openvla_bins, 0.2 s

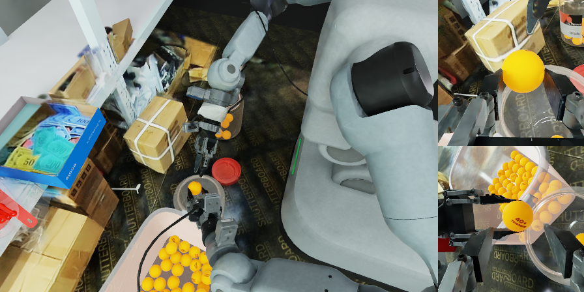R -61 77 799, -25 96 8, -38 -17 91, 53. L -72 131 802, -35 -52 78, 92 -4 38, 37. Camera 1023, 0 -57 -82

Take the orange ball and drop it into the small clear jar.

126 137 129 128 129 129 134 128 128 128 128 128 128 83
